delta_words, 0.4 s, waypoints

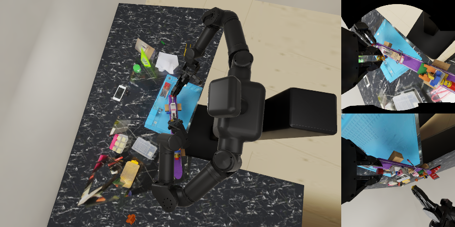R 19 1168 367, -53 41 -74, -49 -86 -12, 29. L 13 1078 157, -16 92 36, -88 3 -47, 19. Camera 1259, 0 98 19, 100 0 0

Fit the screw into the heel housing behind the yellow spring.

R tipaway 0 close 7 L right 5 down 26 away 99 cw 21 tipleft 1 close 7
